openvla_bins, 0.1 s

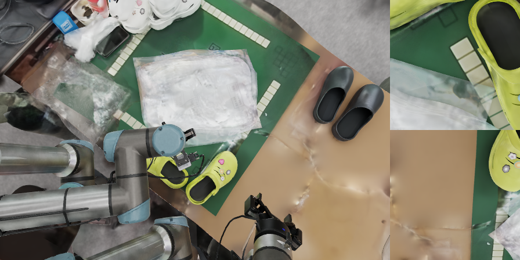R 208 204 689, 28 -24 93, -81 -57 10, 88. L -70 40 906, -3 5 100, -91 41 -5, 88. Camera 1138, 0 -16 -99

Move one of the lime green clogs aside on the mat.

128 128 128 128 128 128 255 130 137 134 130 123 118 255
